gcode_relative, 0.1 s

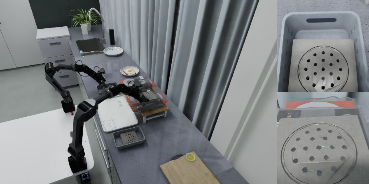R 515 -118 188, 83 2 -56, 3 -100 0, 103. L 332 294 92, 65 -5 -76, -7 -100 1, 103. Camera 84 -1063 977, 31 75 -59, 92 -38 0

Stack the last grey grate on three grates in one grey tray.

T1 G91 G1 X0.4 Y-0.5 Z0.0 A0.0 B0.0 C0.0 S104.2
T2 G91 G1 X0.1 Y0.1 Z-0.4 A0.0 B0.0 C0.0 S104.2
